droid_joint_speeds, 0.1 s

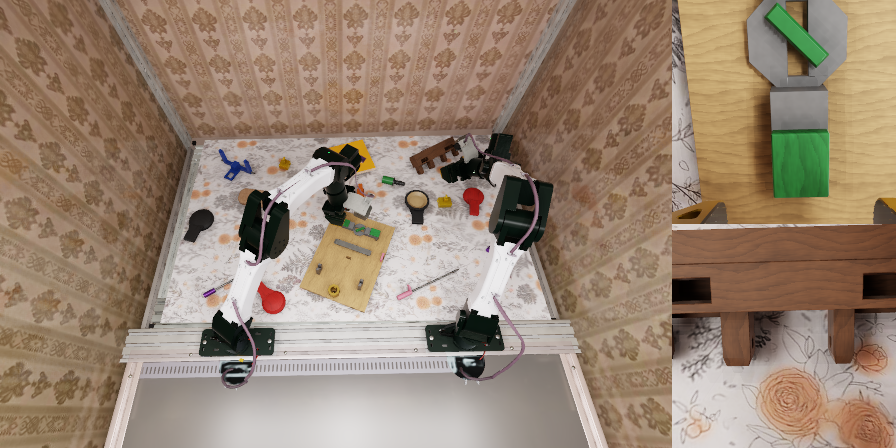R joints -16 127 89 -13 -34 -34, 548 -366 69, 66 38 -65, 51 -86 0, 82. L joints -36 134 120 -73 10 77, 360 9 73, -8 -17 -98, -92 39 0, 48. Camera -169 16 958, 49 2 -87, -1 -100 -3

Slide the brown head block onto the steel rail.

[0.07, 0.16, 0.12, 0.09, 0.06, 0.09, 0.11, 0.00, 0.00, 0.00, 0.00, 0.00, 0.00, 0.47]
